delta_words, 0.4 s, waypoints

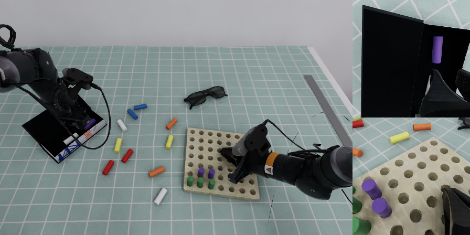R 140 529 309, -61 55 57, 69 1 73, 0. L -258 497 382, 7 99 14, 86 1 -51, 25. Camera 554, 1 78 63, 100 -2 0

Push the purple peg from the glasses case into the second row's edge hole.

R right 1 down 4 near 2 tipnear 1 tipright 1 L right 1 up 3 away 7 tipaway 2 open 1
